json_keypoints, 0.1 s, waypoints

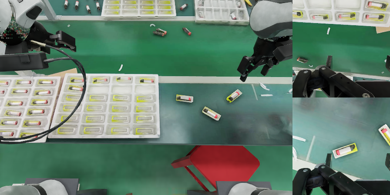R 429 -394 179, -29 -9 -95, -31 95 1, 87. L 447 282 298, 40 -14 -90, 3 99 -14, 88. Camera 71 1 714, 45 1 -89, 2 -100 0
{"right": {"points": [464.3, -383.3, 293.4, 445.7, -444.6, 178.6, 412.5, -342.7, 179.7]}, "left": {"points": [398.7, 298.0, 406.1, 448.6, 334.8, 290.2, 445.9, 228.3, 305.1]}}

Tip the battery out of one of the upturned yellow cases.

{"right": {"points": [488.3, -373.8, 261.1, 460.8, -440.9, 151.5, 423.2, -340.6, 151.8]}, "left": {"points": [411.5, 279.2, 392.5, 461.5, 315.2, 276.3, 458.8, 208.8, 292.1]}}
